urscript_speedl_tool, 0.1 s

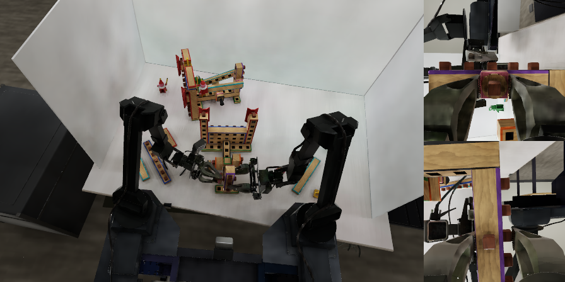R 76 867 336, -97 26 0, -1 -5 -100, 43. L 30 866 341, 90 14 -42, -15 99 0, 31. Camera 996, 1 87 50, 100 -1 0

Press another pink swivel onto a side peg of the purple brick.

speedl(in_tool([0.000, 0.000, 0.000, 0.00, 0.00, 0.00]), a=5) # right
rq_move(255) # right
speedl(in_tool([-0.008, -0.006, 0.001, 0.18, -0.19, 0.09]), a=5) # left
rq_move(255) # left
